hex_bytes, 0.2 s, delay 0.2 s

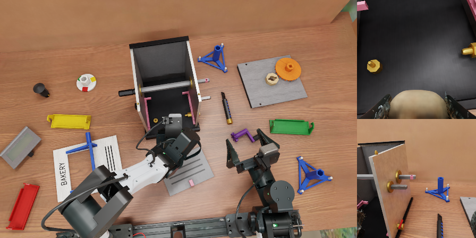R 184 732 203, -33 0 95, 94 8 33, 92. L -34 893 277, -6 68 73, 100 6 3, 46. Camera 947, -1 94 34, 100 1 0

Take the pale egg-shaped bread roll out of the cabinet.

8008008008008008000007BD72E7688147E0815887
